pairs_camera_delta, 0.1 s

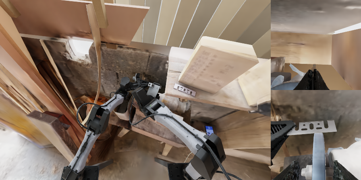R 113 18 688, 35 -38 86, 91 34 -22, 38. L 102 -48 790, 98 -18 9, -3 -54 -84, 4. Camera 785, 1 -50 -87

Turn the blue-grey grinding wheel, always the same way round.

R: position x=+10 y=-21 z=+23 rotation rx=+1.0 ry=+1.1 rz=-1.3 grip=+1 | L: position x=+3 y=-2 z=-11 rotation rx=+1.9 ry=+1.4 rz=+0.4 grip=-4
